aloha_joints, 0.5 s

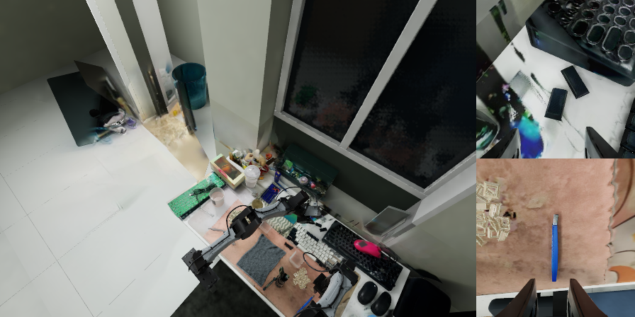R joints -2 111 88 -80 -1 3, 307 -239 95, -23 3 -97, -9 -100 -1, 24. L joints -15 148 121 -19 31 29, 597 -18 55, 44 -65 -61, -83 -55 -2, 44. Camera -39 -81 1301, 41 42 -81, 71 -70 0
[-0.256, 2.575, 2.112, -0.339, 0.547, 0.512, 0.45, -0.040, 1.938, 1.528, -1.397, -0.024, 0.044, 0.24]

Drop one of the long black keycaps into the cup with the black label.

[-0.268, 2.627, 2.152, -0.356, 0.561, 0.522, 0.44, -0.041, 1.909, 1.540, -1.403, -0.027, 0.051, 0.25]
